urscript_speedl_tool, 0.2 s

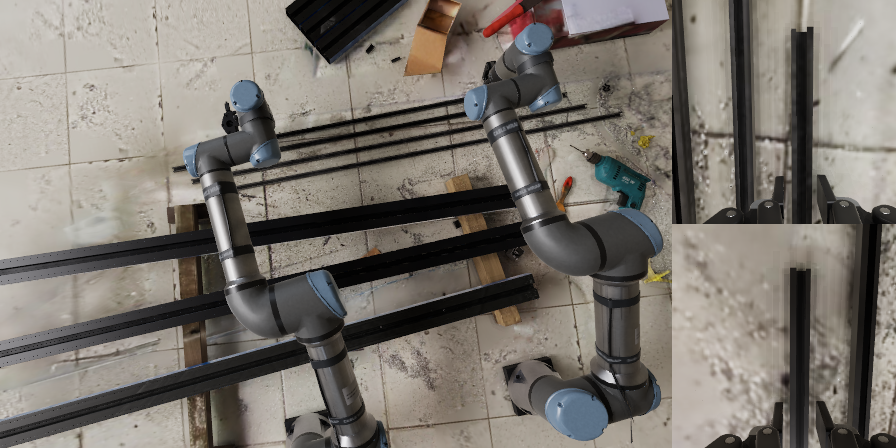R 465 1178 513, 0 100 0, 20 0 -98, 27. L -207 1181 377, 0 100 0, -20 0 98, 27. Camera 1198, 0 100 9, 100 0 0

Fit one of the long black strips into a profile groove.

speedl(in_tool([0.000, 0.000, -0.001, 0.00, 0.00, 0.00]), a=5) # right
rq_move(179) # right
speedl(in_tool([0.002, 0.001, -0.001, 0.00, 0.00, 0.00]), a=5) # left
rq_move(178) # left
